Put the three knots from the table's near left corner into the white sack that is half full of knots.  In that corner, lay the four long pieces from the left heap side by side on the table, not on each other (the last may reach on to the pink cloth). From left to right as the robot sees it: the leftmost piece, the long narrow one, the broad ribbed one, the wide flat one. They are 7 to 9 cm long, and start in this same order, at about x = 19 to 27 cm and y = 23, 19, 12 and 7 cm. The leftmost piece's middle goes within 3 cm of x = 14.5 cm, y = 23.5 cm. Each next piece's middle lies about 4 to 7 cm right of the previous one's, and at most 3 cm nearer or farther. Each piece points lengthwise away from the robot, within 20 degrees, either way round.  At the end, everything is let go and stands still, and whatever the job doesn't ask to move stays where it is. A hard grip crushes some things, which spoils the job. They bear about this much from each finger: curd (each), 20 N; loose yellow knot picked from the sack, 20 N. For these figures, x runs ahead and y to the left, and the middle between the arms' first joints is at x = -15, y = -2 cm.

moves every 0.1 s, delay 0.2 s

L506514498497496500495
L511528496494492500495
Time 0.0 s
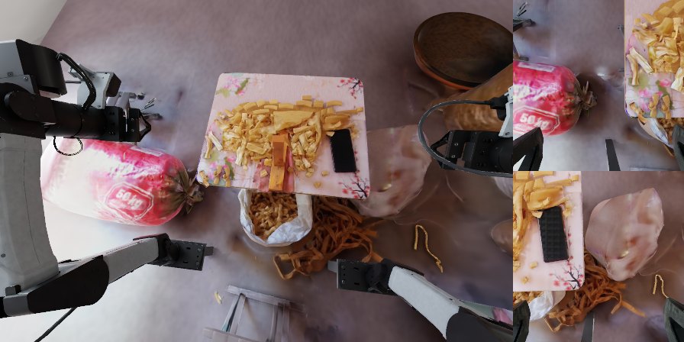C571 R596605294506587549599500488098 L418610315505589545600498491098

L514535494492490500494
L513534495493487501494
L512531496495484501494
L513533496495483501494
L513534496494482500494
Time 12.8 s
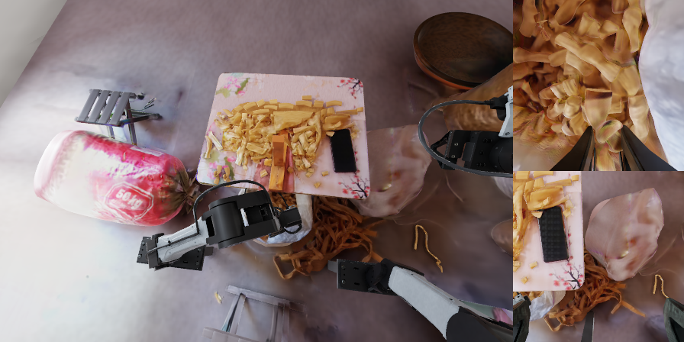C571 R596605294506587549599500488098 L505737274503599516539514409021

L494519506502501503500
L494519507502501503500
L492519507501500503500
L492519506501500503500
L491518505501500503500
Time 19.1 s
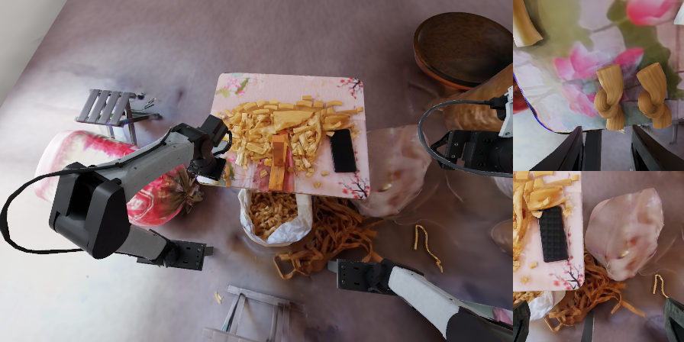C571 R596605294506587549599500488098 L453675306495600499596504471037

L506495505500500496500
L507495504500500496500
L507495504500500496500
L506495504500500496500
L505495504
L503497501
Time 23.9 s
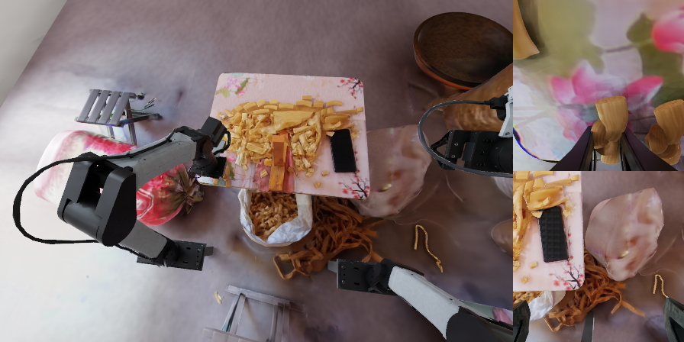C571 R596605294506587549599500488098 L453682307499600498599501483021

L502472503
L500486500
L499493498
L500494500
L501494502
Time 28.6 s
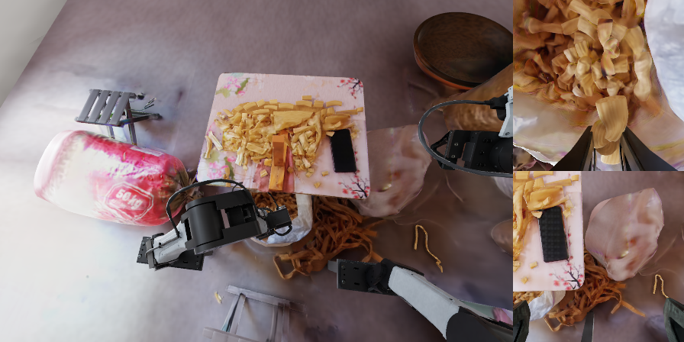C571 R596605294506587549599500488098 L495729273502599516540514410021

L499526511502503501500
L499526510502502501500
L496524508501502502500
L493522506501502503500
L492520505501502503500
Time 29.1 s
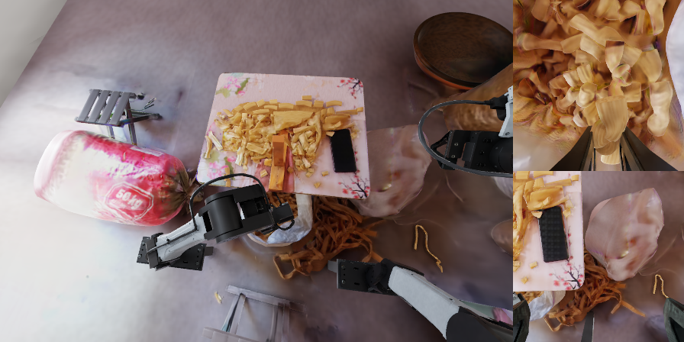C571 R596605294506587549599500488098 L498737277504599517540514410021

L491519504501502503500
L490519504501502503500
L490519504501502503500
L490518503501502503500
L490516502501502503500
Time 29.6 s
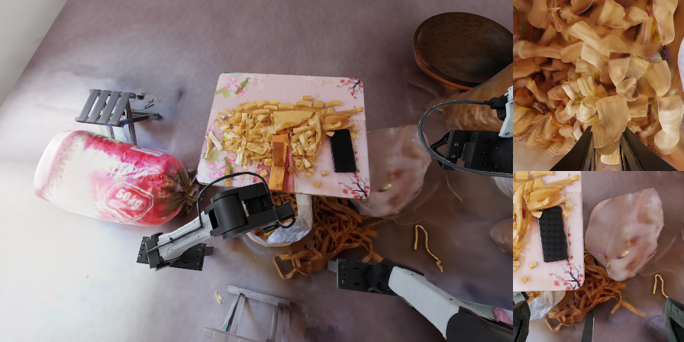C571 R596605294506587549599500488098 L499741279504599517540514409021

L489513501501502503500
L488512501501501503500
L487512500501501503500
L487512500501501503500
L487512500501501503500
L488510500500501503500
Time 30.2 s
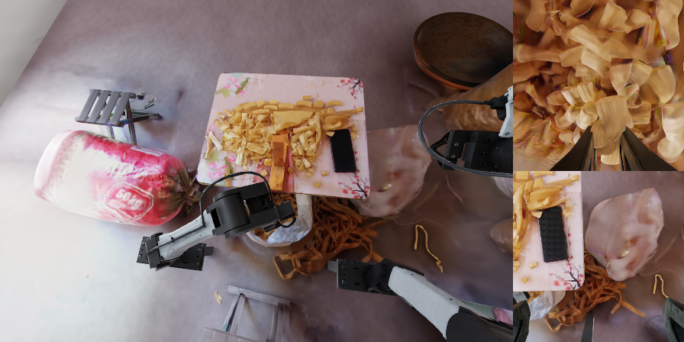C571 R596605294506587549599500488098 L500742279504598517540514409021

L491506500
L494502500
L496501499
L497500499
hold
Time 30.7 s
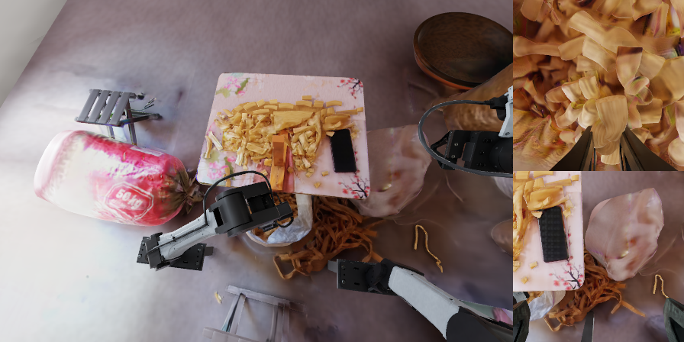C571 R596605294506587549599500488098 L497744279502598517539515409021

hold
hold
L500500499500500500517
L500500499500500500517
L499500500500500500510
hold
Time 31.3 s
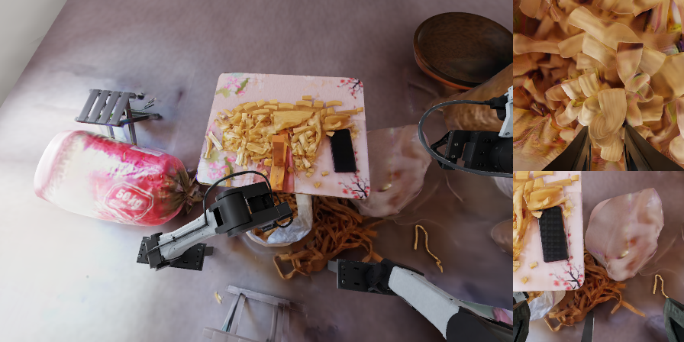C571 R596605294506587549599500488098 L497744279502598517538515409037

hold
hold
L497484493
L492468486
L489448479
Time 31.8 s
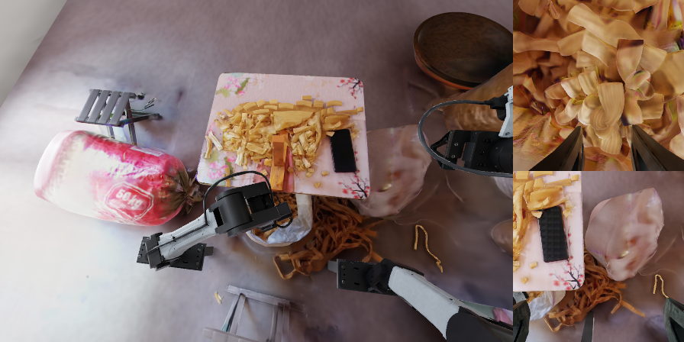C571 R596605294506587549599500488098 L496745279501598517538515409037

L497433478501499497500
L499429479502499496500
L492431480501498498500
L481434482
L474435485500497502500
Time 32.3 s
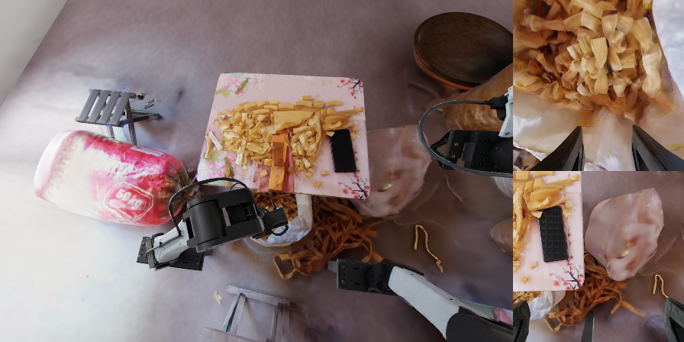C571 R596605294506587549599500488098 L491725272503598518537515408037

L473440489498491502500
L473445491497484503500
L473451492495478504500
L470453491494475505500
L471452493493473504500
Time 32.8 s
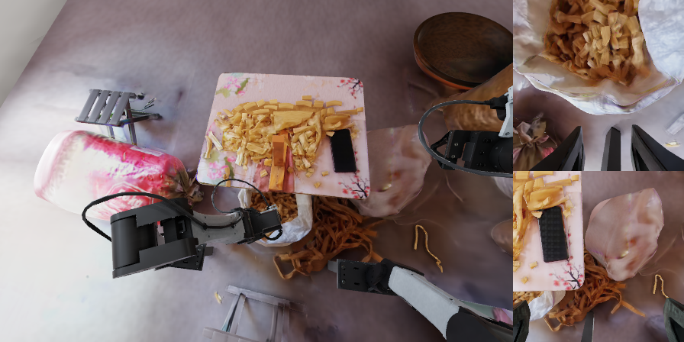C571 R596605294506587549599500488098 L485701268504598518544515411037

L475449495493471502500
L476449501493471500500
L475451505493471500500
L473458514493471501500
L474463520493472500500
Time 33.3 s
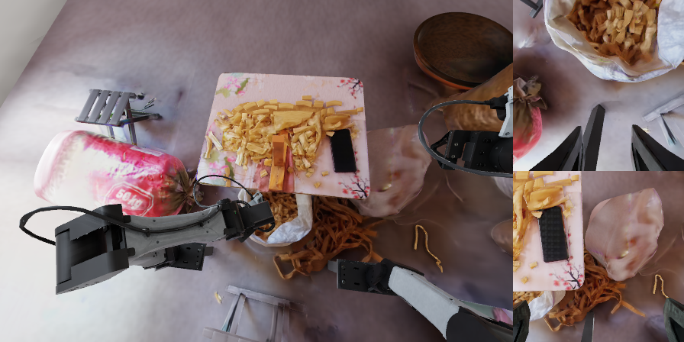C571 R596605294506587549599500488098 L476682270498599514572511431037

L478472527493474500500
L482479530493476498500
L491485521495483498500
L494492523495484497500
L496497526494483497500
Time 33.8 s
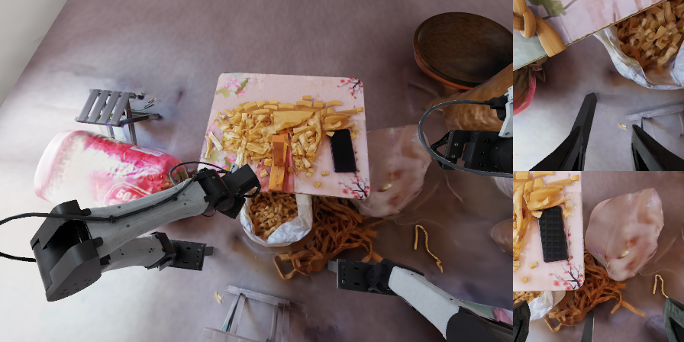C571 R596605294506587549599500488098 L467673283494600508591508460037

L498497524495485497500
L500496526497485496500
L502496524497485495500
L502496526498485495500
L503496519498488496500
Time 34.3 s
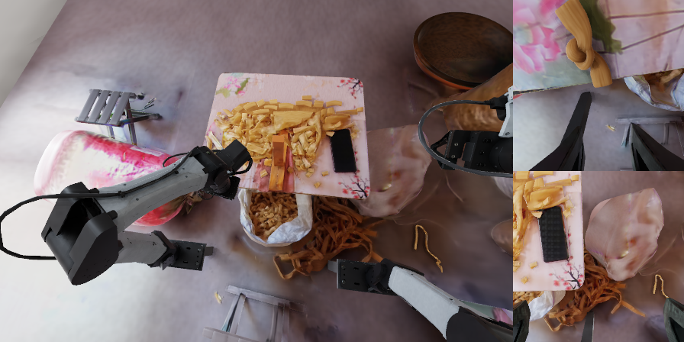C571 R596605294506587549599500488098 L464674292494600502597507475037

L504495515499490496500
L505495514499491496500
L504495516499491496500
L504495514499491496500
L505495511499492496500
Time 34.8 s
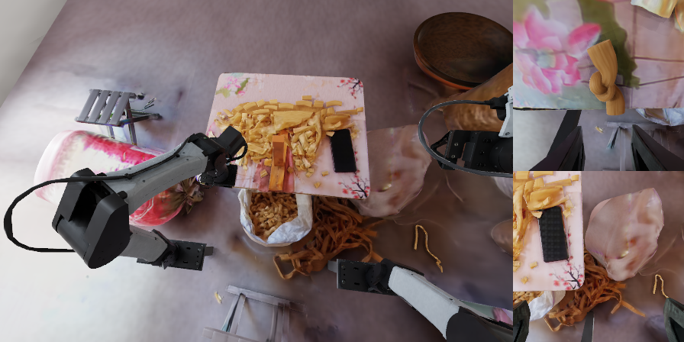C571 R596605294506587549599500488098 L462675300495600499599505489037

L505495510500493496500
L505495511500493496500
L505495511500493496500
L506495511500494496500
L507494508500496497500
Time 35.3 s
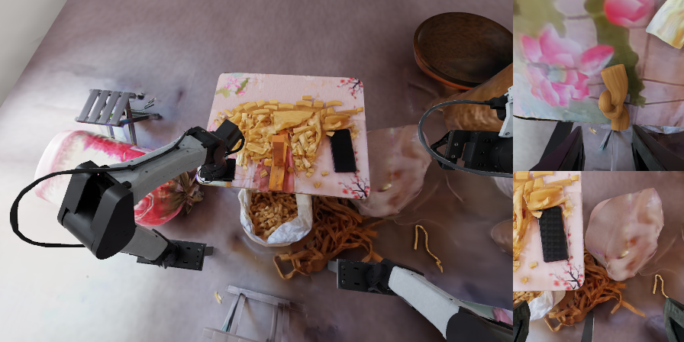C571 R596605294506587549599500488098 L461675303496600498600504496037

L507494505500497497500
L507494503500497497500
L506494502500497497500
L506494502500498497500
L506494502500498497500
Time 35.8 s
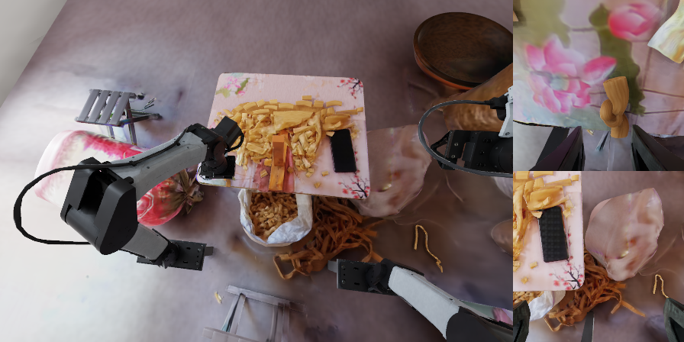C571 R596605294506587549599500488098 L462675305496600498600504498037

L505495502
L503496500
L501498499
L500499498
hold
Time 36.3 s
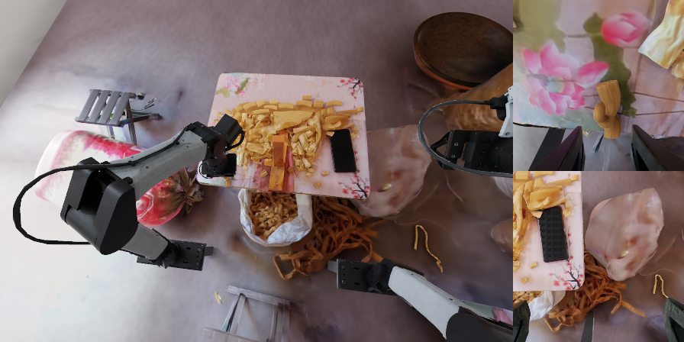C571 R596605294506587549599500488098 L463674306499600499600501500037

hold
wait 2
L500505500500498500500
L500510500500496500500
L500514500500495500500
L500517499500495500500
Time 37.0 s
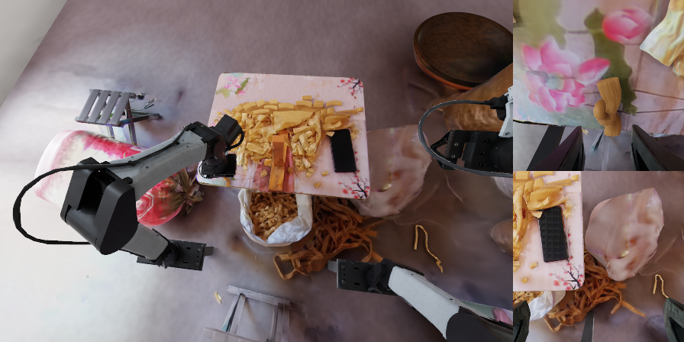C571 R596605294506587549599500488098 L463674305499600499600501502037

L499519497499495501500
L498519496499495501500
L499518497499495501500
L499518497499496500500
L499516497499497500500
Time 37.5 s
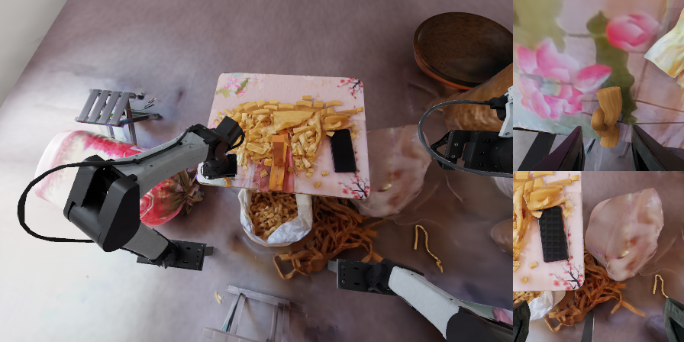C571 R596605294506587549599500488098 L463678306499600499600501508037

L499513496
L499511496
L498509496
L498509496
L497509495
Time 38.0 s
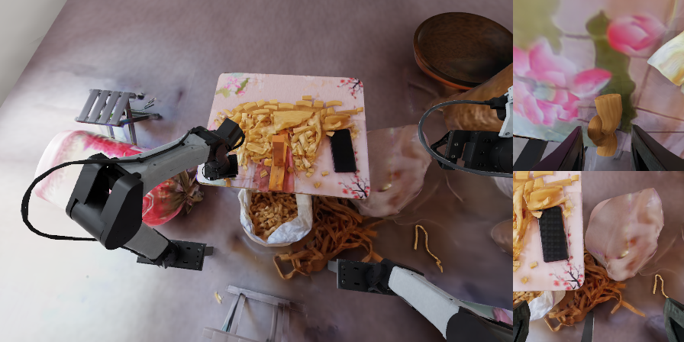C571 R596605294506587549599500488098 L464679306500600500599500511037

L498508496
L499505497
hold
hold
hold
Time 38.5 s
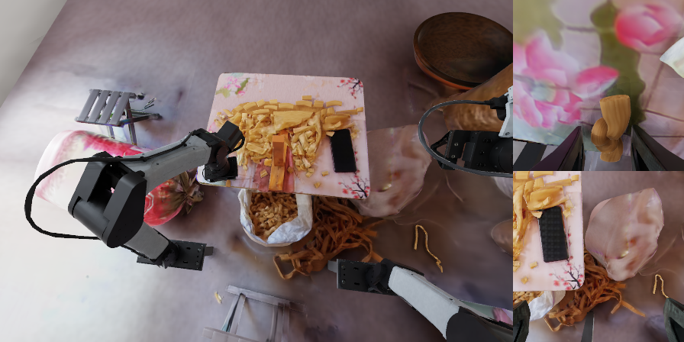C571 R596605294506587549599500488098 L463682305499600498599501511037

L500500500500500500495
L500500500500500501495
L499500500500500501494
L499500500500500500494
L499500500500500501494
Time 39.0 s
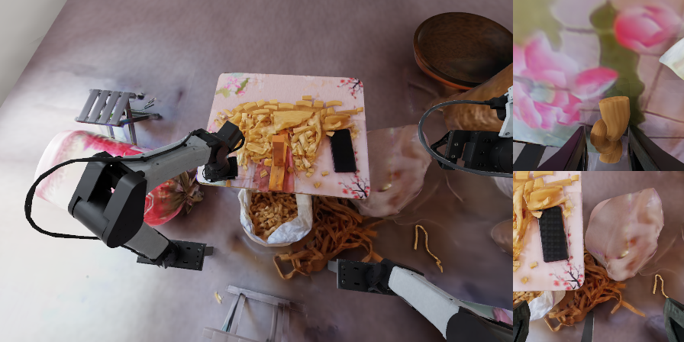C571 R596605294506587549599500488098 L463682305500600498599501511031

L499500500500500500494
L500500500500500500494
L499500500500500500494
L500500500500500500494
L499500499500500501494
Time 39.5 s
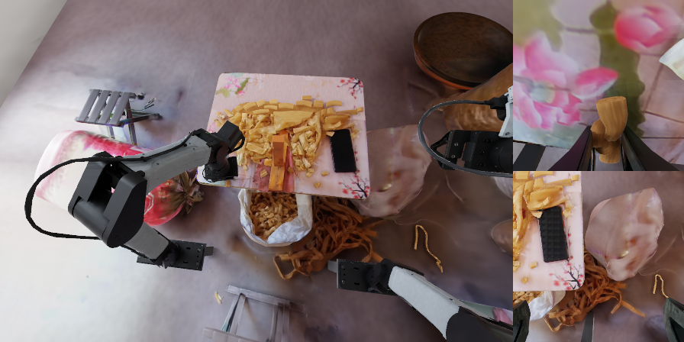C571 R596605294506587549599500488098 L463682305500600498599501511020

L500500500500500501494
L499500500500500500495
L499500500500500500495
L499482500500500501507
L500465499
L500465500
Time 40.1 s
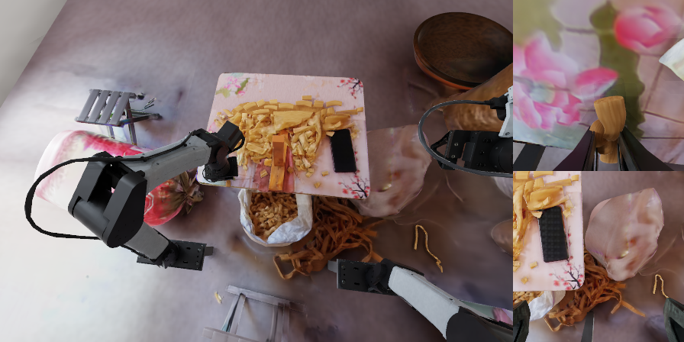C571 R596605294506587549599500488098 L463682305499600498599501511017

L501471503
L500481502
L500488501
L501489503
L502489504503500498500
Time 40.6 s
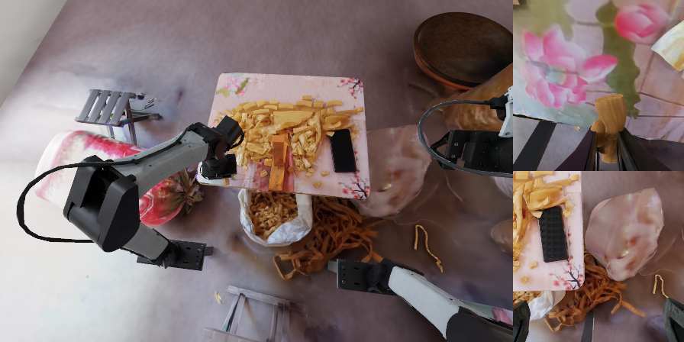C571 R596605294506587549599500488098 L463676304498600496599503511017

L503490505503500498500
L502491505503500498500
L502495503
hold
hold
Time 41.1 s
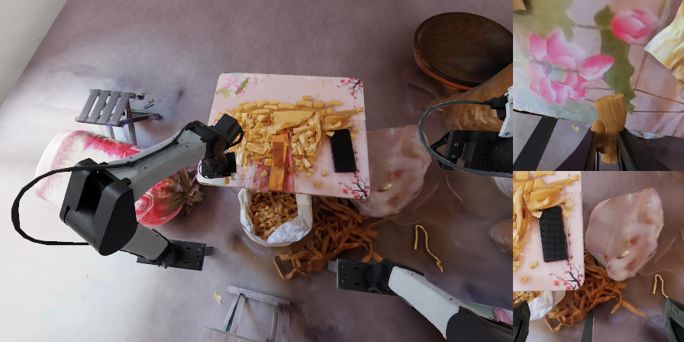C571 R596605294506587549599500488098 L463673305499600498599501511017

hold
L501501486501508501500
L504500471501516502500
L505500458502523503500
L506502454502527504500
L504504455502527505500
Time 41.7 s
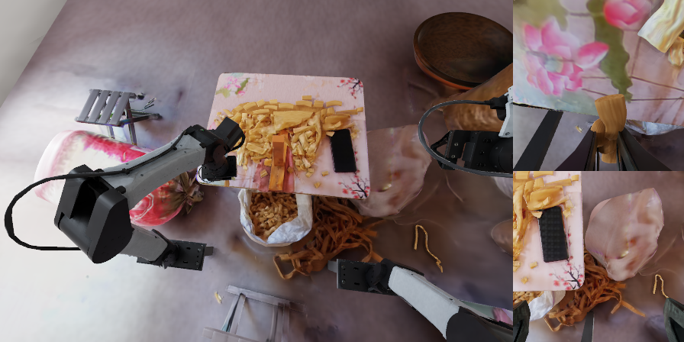C571 R596605294506587549599500488098 L464672300499600500600501504017

L503505456502527505500
L503508457502527504500
L504510458503527504500
L507516461503527504500
L510521464504527503500
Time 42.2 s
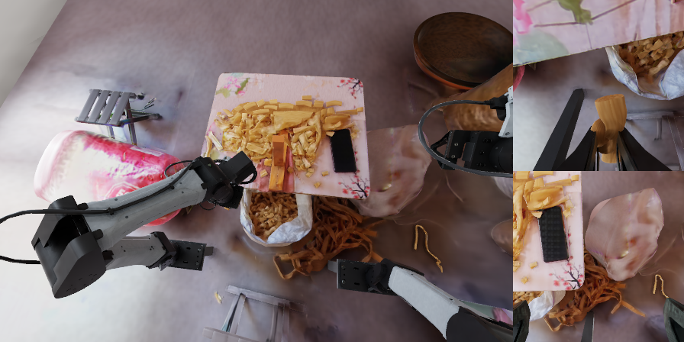C571 R596605294506587549599500488098 L468671280496600504594505466017

L514528472504526503500
L516533477505526502500
L520539487505526501500
L520546492505527501500
L521548499505527500500
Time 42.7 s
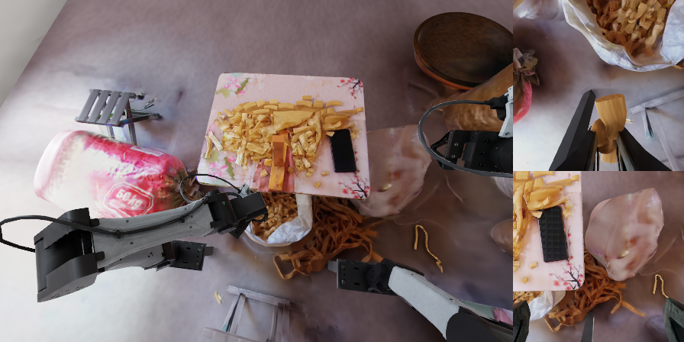C571 R596605294506587549599500488098 L473680267495599510576510436017

L523547502505528499500
L524547505506529498500
L525547505506530497500
L524547505505524498500
L524547505503517498500
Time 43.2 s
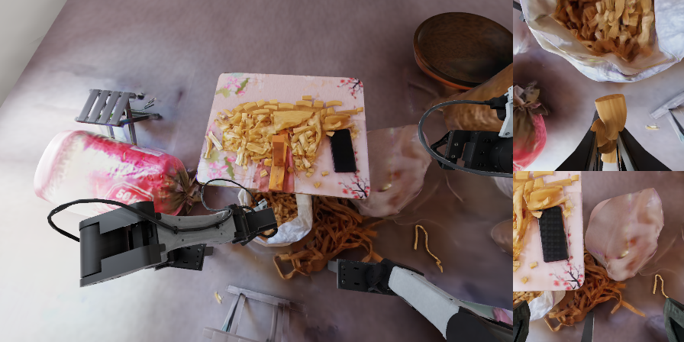C571 R596605294506587549599500488098 L480697266497599515552514416017

L524546505503511497500
L526545506502507496500
L528544507502505495500
L527546507502504496500
L519535505502504497500
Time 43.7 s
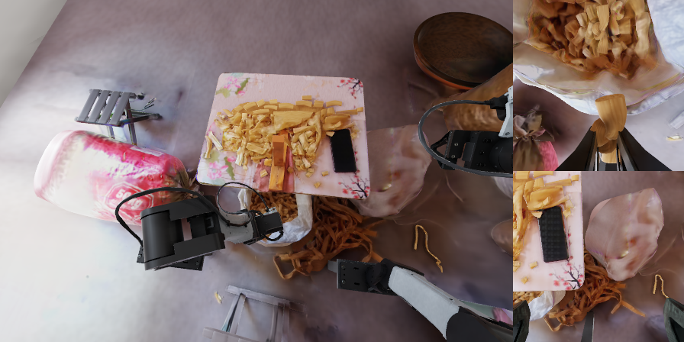C571 R596605294506587549599500488098 L486714268498599516541516410017

L515535504502503497500
L513537504501503498500
L512543504
L509538503
L506532503
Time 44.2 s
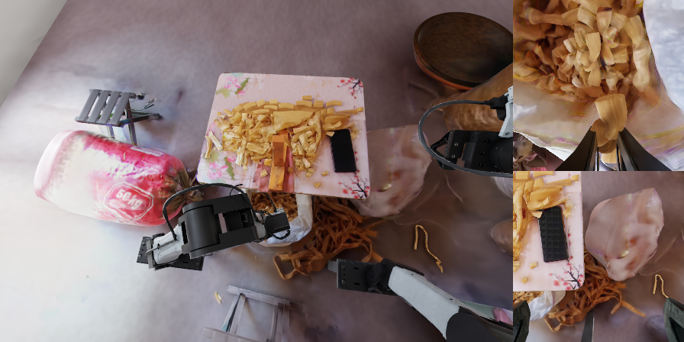C571 R596605294506587549599500488098 L493728270500599517540516410017

L504528503
L503527502
L499525501
L497522500
L496519500
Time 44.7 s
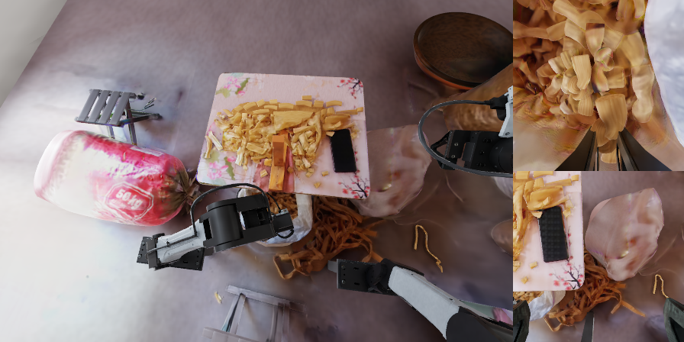C571 R596605294506587549599500488098 L496736271502598518540515410017

L496519500
L495518500
L495519500
L493518500
L492515500
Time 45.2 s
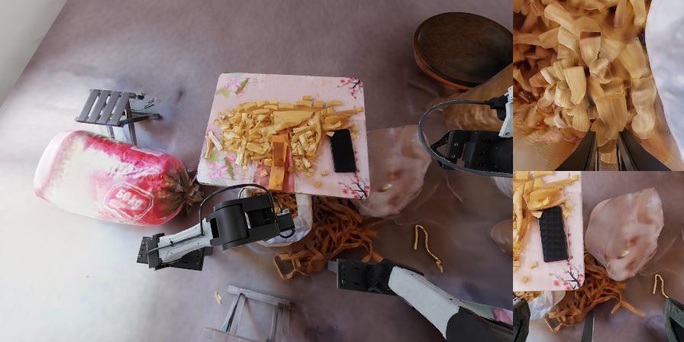C571 R596605294506587549599500488098 L498740271502598518540515409017

L491512500
L491511499
L491511499
L491511499
L492509499
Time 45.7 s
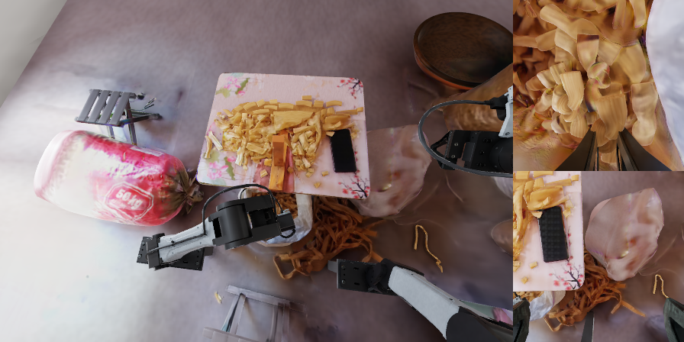C571 R596605294506587549599500488098 L498742271503598518539515409017

L494505500
L498502500
hold
L498501499
L497501499
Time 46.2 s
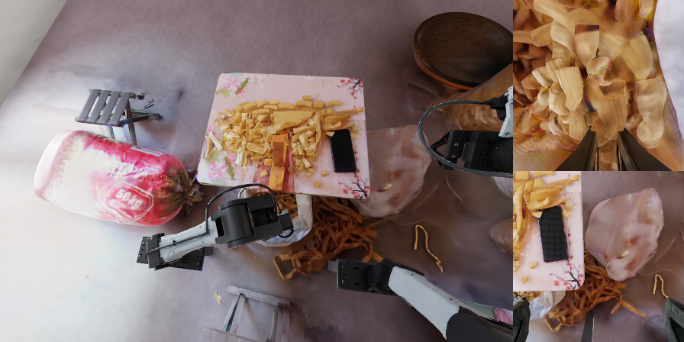C571 R596605294506587549599500488098 L497744271502598518538516409017

L497501499
L497500499
L497500499
L498500499
hold
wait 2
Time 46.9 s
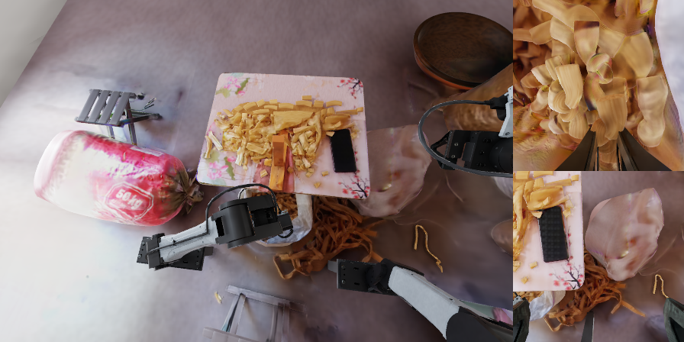C571 R596605294506587549599500488098 L496744271501598518538516409017

L500500500500500500515
L500500500500500500515
L500500500500500500508
hold
hold
hold
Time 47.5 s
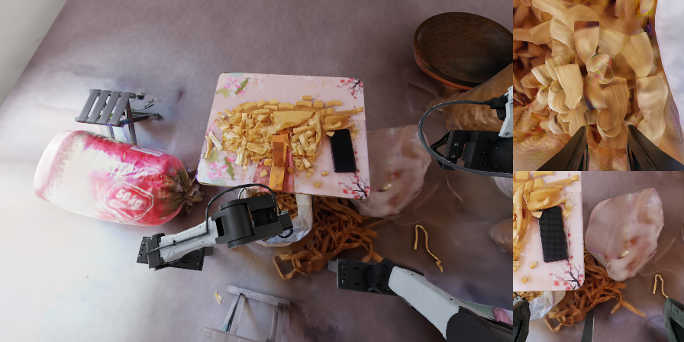C571 R596605294506587549599500488098 L496744271501598518538516409031

L495482497
L490464495
L488443493
L487430491
L487428491
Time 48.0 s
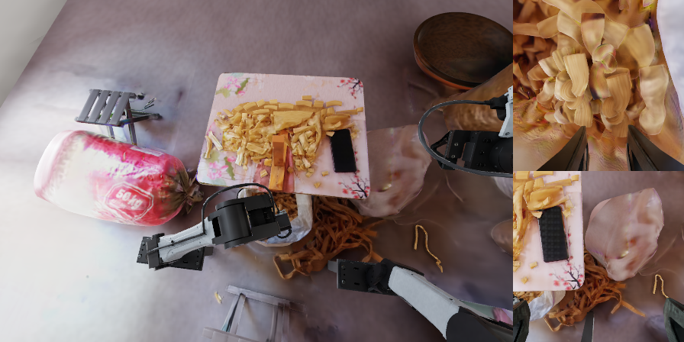C571 R596605294506587549599500488098 L492737270501598518538517409031

L487428491
L481431490
L475433490
L471434490497492502500
L468434490496485503500
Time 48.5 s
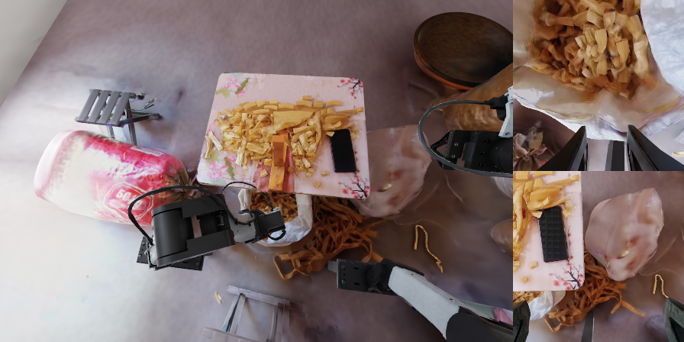C571 R596605294506587549599500488098 L488712269504598519539516409031

L464435492495479504500
L460436493493476505500
L458438504492474504500
L460439514493474503500
L463454522493476502500
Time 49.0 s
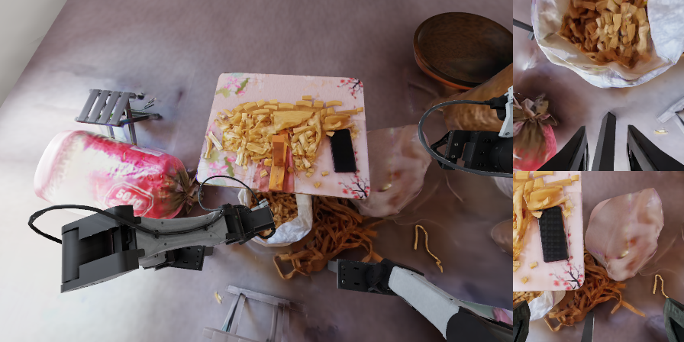C571 R596605294506587549599500488098 L478686268501598517554514417031

L467468525493480502500
L472478526493484502500
L484484516495492500500
L491487520497493498500
L492492526497492498500
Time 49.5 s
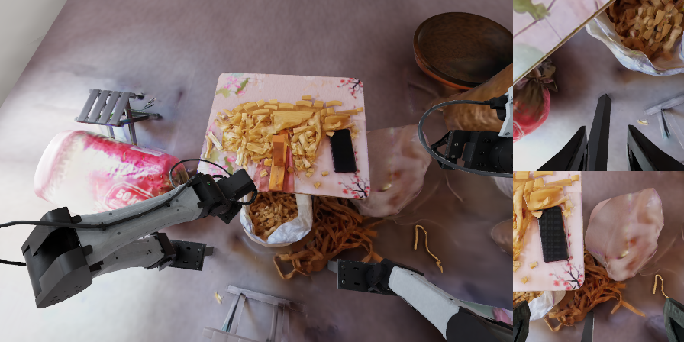C571 R596605294506587549599500488098 L465673280494599511578511438031

L489494537497489498500
L495494528498493497500
L496494528499493496500
L496494531499492496500
L493495541499489496500
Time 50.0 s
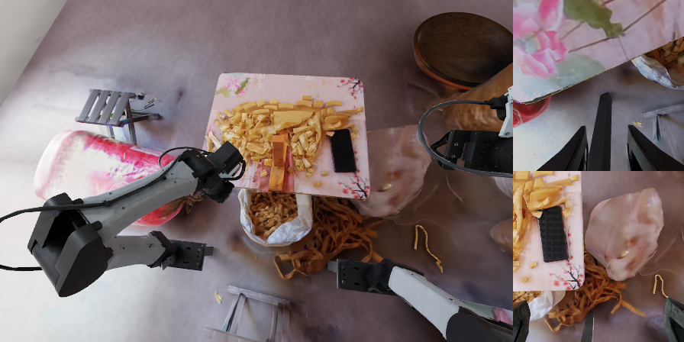C571 R596605294506587549599500488098 L459672291492600506586510450031

L497495531500492496500
L497495530500493496500
L496495533500491496500
L494495543500488495500
L495495532500491496500
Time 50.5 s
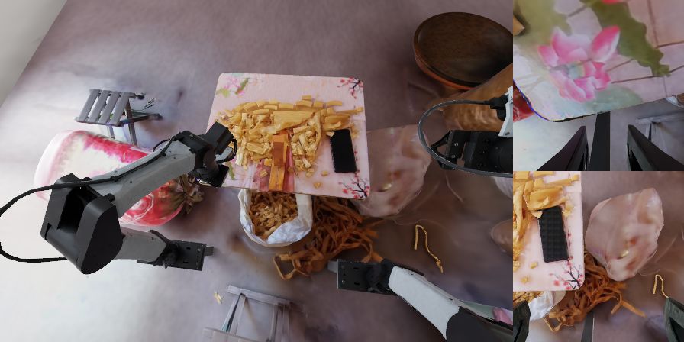C571 R596605294506587549599500488098 L455673304493600502593507463031

L496495530500492496500
L495495532499491496500
L494496538499489496500
L494495531499490496500
L496495523499492497500
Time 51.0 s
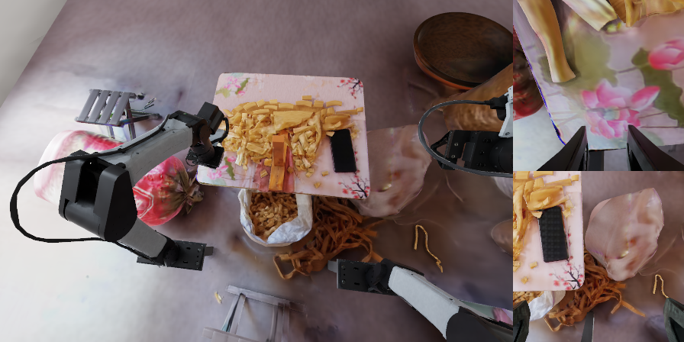C571 R596605294506587549599500488098 L451674317495600500597505476031

L498494518499493497500
L498495518499492497500
L498495516499492497500
L499495513499493497500
L500494511499494497500
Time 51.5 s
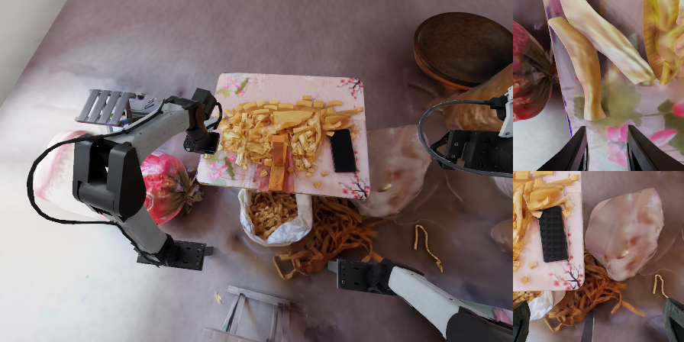C571 R596605294506587549599500488098 L447675327496600499599504486031

L501494510499495497500
L501494510500495497500
L501495510500495497500
L501495509500495497500
L502494507500496498500
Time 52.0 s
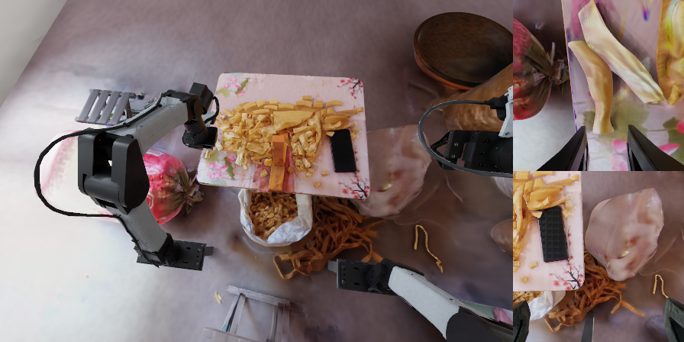C571 R596605294506587549599500488098 L446675331497600498600503491031

L503494504500497498500
L503494503500497498500
L503494502500498498500
L504494503500498498500
L504494503
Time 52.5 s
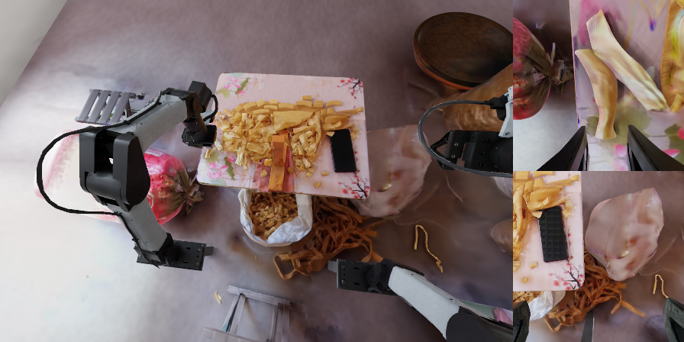C571 R596605294506587549599500488098 L445675332497600498600503492031

L503495503
L502497500
hold
hold
hold
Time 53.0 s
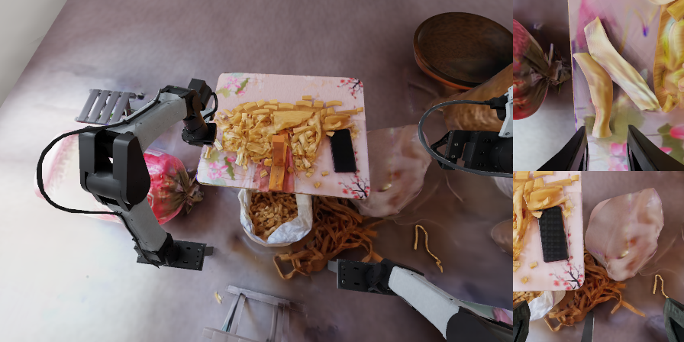C571 R596605294506587549599500488098 L446674333499600498600501494031

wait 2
L499506503
L498511505
L498512505
L498513504
L500512503
L500513502
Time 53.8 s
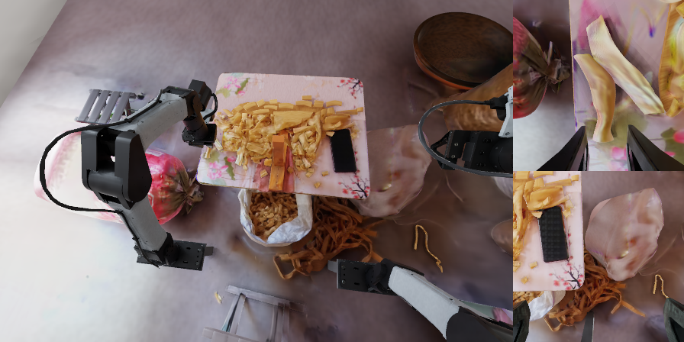C571 R596605294506587549599500488098 L445676333499600497600501495031

L499516499
L499517497
L499517497
L499514498
L499511498
